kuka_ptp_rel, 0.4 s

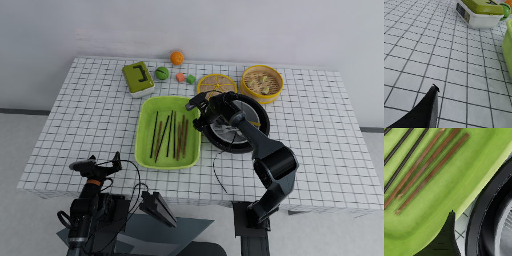R joints 30 99 -82 6 62 -12, 336 -88 138, 20 14 -97, 66 -75 3, 73. L joints 3 1 2 0 23 -14, 172 308 117, 93 5 -37, 13 -97 19, 100. Camera -107 -42 908, 47 1 -88, 4 -100 1

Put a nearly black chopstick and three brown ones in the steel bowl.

R: PTP_REL {A1 11.17, A2 15.73, A3 -14.53, A4 -4.82, A5 2.45, A6 42.23}
R: GRIP(77.2)
